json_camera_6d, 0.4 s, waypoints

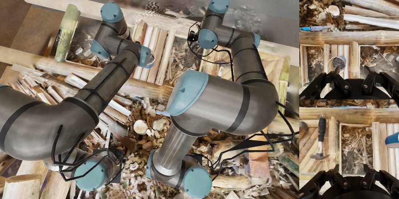R 281 -308 917, 3 19 98, -96 -25 8, 87. L -110 -269 879, 9 15 98, -96 -24 13, 87. Camera 1068, -2 -23 -97
{"right": {"position": [0.281, -0.308, 0.917], "rotation": [-0.263, 0.948, -0.179, -0.964, -0.251, 0.083], "gripper": 0.087}, "left": {"position": [-0.110, -0.269, 0.879], "rotation": [-0.257, 0.959, -0.122, -0.962, -0.242, 0.127], "gripper": 0.087}}

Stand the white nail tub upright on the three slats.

{"done": true}
